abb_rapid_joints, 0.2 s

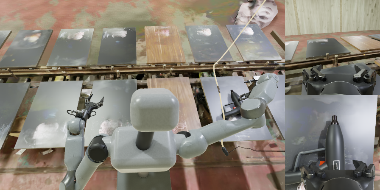R joints 83 24 -155 42 62 -36 -64, 391 -810 123, 13 -11 -99, 12 -98 12, 89. L joints 98 -56 -73 -135 -43 35 20, 417 326 199, 93 -27 -25, -28 -96 -1, 89. Camera -191 5 1171, 53 -1 -85, -3 -100 0
T_ROB_R: MoveAbsJ [82.7,23.9,-154.7,41.8,62.4,-36.1,-63.9], vmax, fine, tool0;
T_ROB_R: g_MoveTo 89.0;
T_ROB_L: MoveAbsJ [98.0,-55.6,-72.9,-135.2,-43.3,35.0,20.1], vmax, fine, tool0;
T_ROB_L: g_MoveTo 89.4;

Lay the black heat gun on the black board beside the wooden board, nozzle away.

T_ROB_R: MoveAbsJ [85.4,24.1,-154.9,42.1,59.5,-37.1,-65.9], vmax, fine, tool0;
T_ROB_R: g_MoveTo 89.4;
